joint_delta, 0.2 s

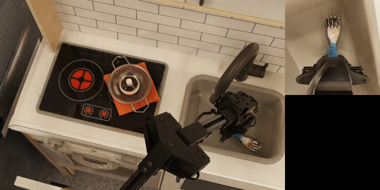R joints -37 42 -2 0 50 71, 320 -234 -37, -2 0 -100, -95 31 2, 20. Camera 2 -102 872, 36 9 -93, 24 -97 0

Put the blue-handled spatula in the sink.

R498521501501479503513
